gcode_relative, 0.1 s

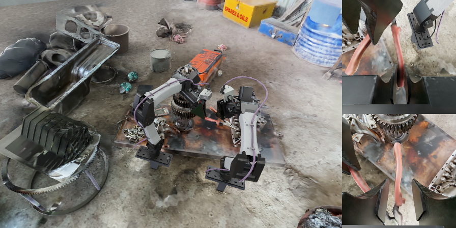R 216 -102 371, 54 61 -58, 76 -65 1, 41. L 169 -24 367, -24 -84 -48, -97 25 4, 13. Camera -552 -68 1095, 67 21 -72, 31 -95 1

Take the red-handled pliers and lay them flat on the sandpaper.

T1 G91 G1 X-0.3 Y0.1 Z0.0 A0.0 B0.0 C0.0 S41.7
T2 G91 G1 X-0.3 Y0.0 Z0.2 A0.0 B0.0 C0.0 S0.0
